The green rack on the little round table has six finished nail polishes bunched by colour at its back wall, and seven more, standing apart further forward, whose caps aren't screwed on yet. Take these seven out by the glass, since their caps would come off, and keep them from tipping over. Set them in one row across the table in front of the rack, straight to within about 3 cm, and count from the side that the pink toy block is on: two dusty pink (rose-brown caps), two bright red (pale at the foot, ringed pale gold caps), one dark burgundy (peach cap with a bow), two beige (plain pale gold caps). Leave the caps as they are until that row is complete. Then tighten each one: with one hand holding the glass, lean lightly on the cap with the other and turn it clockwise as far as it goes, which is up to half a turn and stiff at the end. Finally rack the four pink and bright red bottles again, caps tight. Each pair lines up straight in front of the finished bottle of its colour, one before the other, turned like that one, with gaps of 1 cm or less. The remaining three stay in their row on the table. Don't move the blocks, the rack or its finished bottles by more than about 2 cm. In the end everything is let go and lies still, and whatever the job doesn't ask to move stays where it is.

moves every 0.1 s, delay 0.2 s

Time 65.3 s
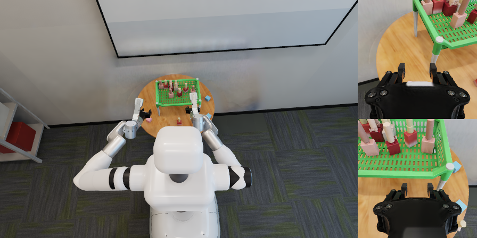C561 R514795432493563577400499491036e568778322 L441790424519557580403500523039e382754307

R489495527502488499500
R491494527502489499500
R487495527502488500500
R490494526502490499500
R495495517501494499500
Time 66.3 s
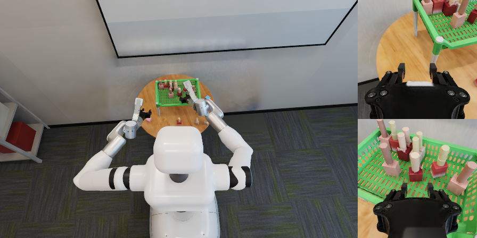C561 R501793453464560571411500455036e576763344 L441790424519557580403500523039e382754307

R497498508501497500500
R496497508501497500500
R497497508501497500500
R496496507501497500500
R498497504
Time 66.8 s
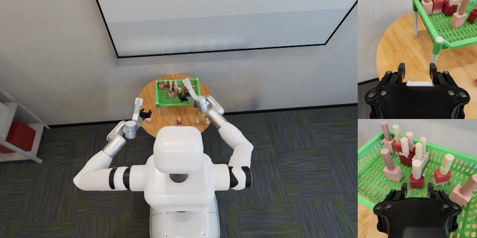C561 R499793456460560569413500450036e576759348 L441790424519557580403500523039e382754307

R499497502
R499498501
R499498501
R499498501
R499498500
hold
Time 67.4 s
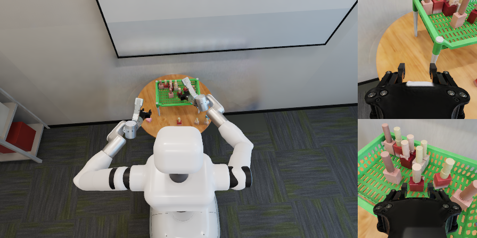C561 R498792458458559569415500448036e576758349 L441790424519557580403500523039e382754307

hold
R496507506500500500506
R493513511500500500506
R494515509499500500505
R496512507
R497511506
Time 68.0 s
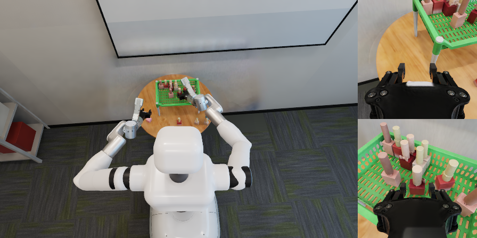C561 R496795460458559569415500448041e574758351 L441790424519557580403500523038e382754307

R497510505
R498508504
R498507503
R498507503
R498507503
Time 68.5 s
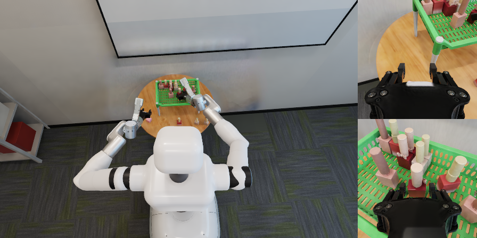C561 R495800463458559569415500448042e570757352 L441790424519557580403500523038e382754307

R498506503
R499504501
hold
hold
hold
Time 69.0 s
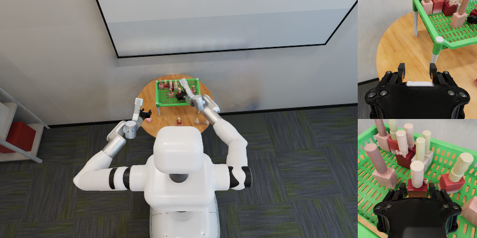C561 R494802464458559569415500448042e569757353 L441790424519557580403500523038e382754307

R500501500500500500460
R500501500500500500460
R500501500500500499469
R500501500500500499469
R500500500500500500470
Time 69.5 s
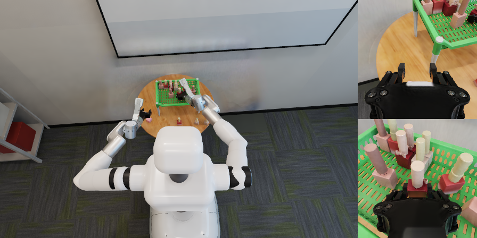C561 R494802464458559569415500448031e569757353 L441790424519557580403500523038e382754307

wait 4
R500486500
R500472500
R504463490501505501490
R508463478502511501490
R507481467501513501490
R506495463500513501490
R504501467499511502490
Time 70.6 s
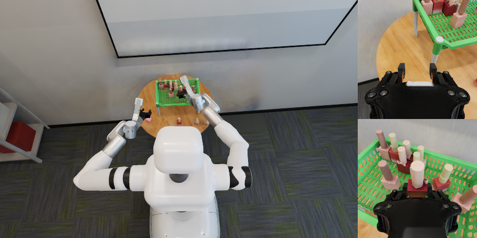C561 R497790459467559573409502458031e571760349 L441790424519557580403500523038e382754307

R504500468500511502490
R508500466500513501490
R504501468499511502490
R504503468499511502490
R508504466500513501490
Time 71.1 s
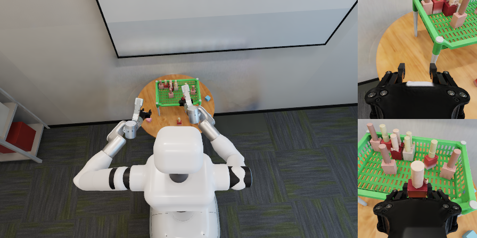C561 R502790443485559579402502480031e567773335 L441790424519557580403500523038e382754307

R506505469500511502490e490513474
R504516474499509502490e494510476
R504525476500509501490
R504530475499509500490
R501534483499505500490
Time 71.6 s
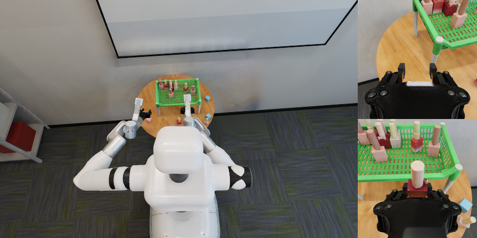C561 R507793429501558581400501501031e562779322 L441790424519557580403500523038e382754307

R500537493
R502539496
R503524497
R502524498
R500529500
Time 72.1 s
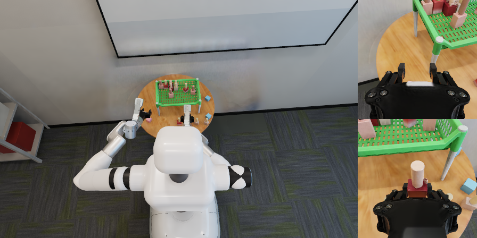C561 R507809424505559581400500507031e562781315 L441790424519557580403500523038e382754307

R501535498
R501525498
R502520499
R501517500
R501516499
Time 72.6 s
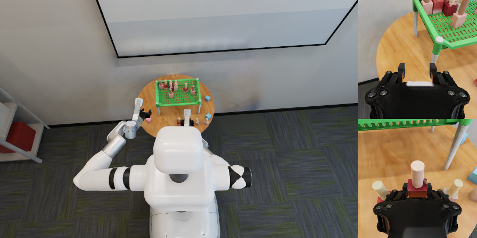C561 R507822424506559581400500507031e563782314 L441790424519557580403500523038e382754307

R500512499
R499509499
R499508500
R499507500
R500507500
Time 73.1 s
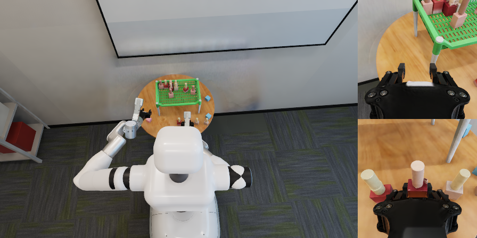C561 R508829424506559581400501507031e563782314 L441790424519557580403500523038e382754307

R499506500e503498505
R500504500e503498506
R501501501
hold
hold
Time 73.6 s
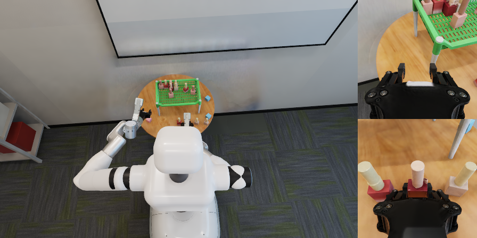C561 R507832423506559581400500507031e563781315 L441790424519557580403500523038e382754307

hold
R501501500499501500514 L489500500
R501501500499501500506 L479500500
R500491497 L467501499
R499479495 L462503498
R499479495 L466503498
R499475495501499501500 L467503498
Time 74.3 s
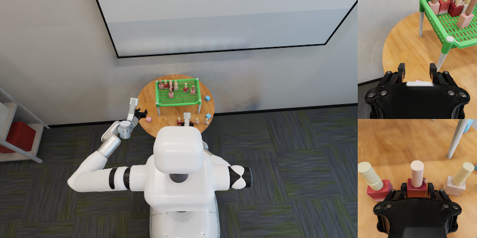C561 R508830423507560580400501507038e564781315 L433789424520556580403501524038e378749304

R500468494 L465502498
R500469495 L466503499
R499468498501499500500 L470504499
R500465499501498500500 L473503498
R500462501501497501500 L473502498
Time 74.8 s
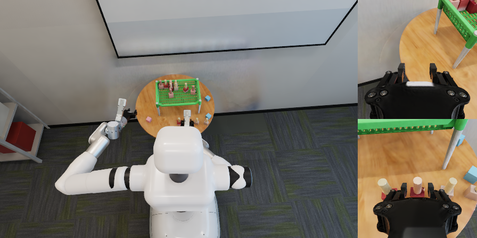C561 R507817420505559580400501506037e566781314 L418789424520556580403500524038e372738299

R497462508502497501500 L484503498
R494462513503496501500e491500508 L494503499
R492464513502496501500e489500508
R488473519502495501500
R482479527503494501500
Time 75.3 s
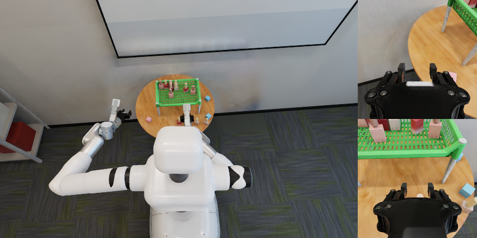C561 R506801422500558581400501499037e565780317 L410790423519556580403500523038e369732298

R483484528502494500500
R482488529502494500500
R481492532503494501500
R480494530503494500500
R480494530502494500500
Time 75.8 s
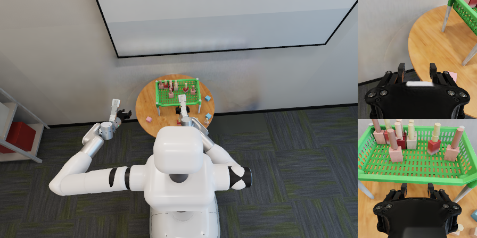C561 R497793434490556582401500488037e562777327 L410790423519556580403500523038e369732298

R480493529502494500500
R484493526502495500500
R488494518502496500500e501487520
R490495515502497500500e502487517
R492496513501497499500
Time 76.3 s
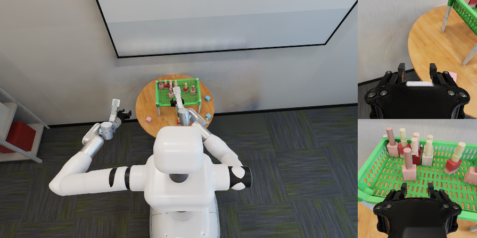C561 R487792447481554582403500477037e559772339 L410790423519556580403500523038e370732298

R493497511
R492496509501498500500
R493497507
R495497507501498500500
R494497507e502491510
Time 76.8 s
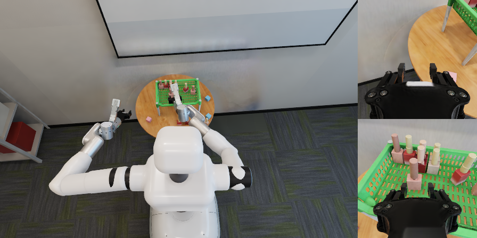C561 R484792452478553582404500474037e558768344 L410790423519556580403500523038e370732298

R495496507e502491510
R497496507501499499500
R498497504
R498498501
R498498500
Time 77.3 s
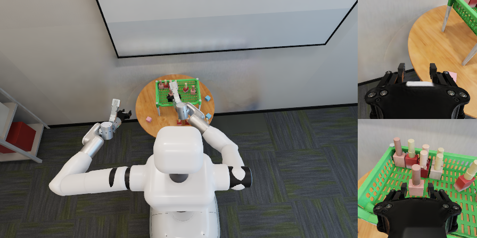C561 R482791455476553582404501471037e559764348 L410790423519556580403500523038e370732298

R498498500
R498498500
hold
hold
hold
hold
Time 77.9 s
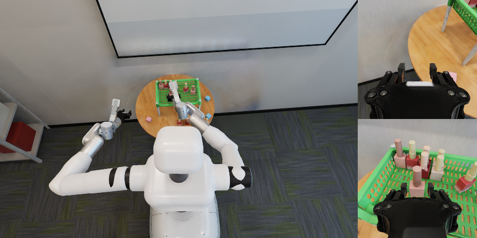C561 R481791455476552582404501471037e558764349 L410790423519556580403500523038e370732298

R498508506500500501507
R497514512500500501507
R499515511500500499505
R499511508
R498510506
R498509505
R499508505e500494506
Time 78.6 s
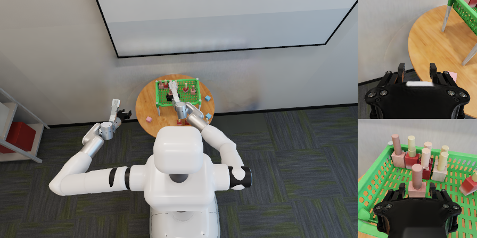C561 R480796460475552582404500471043e556763350 L410790423519556580403500523038e370732298

R499507504e501493507
R502506505
R502506505
R500506504
R499503502
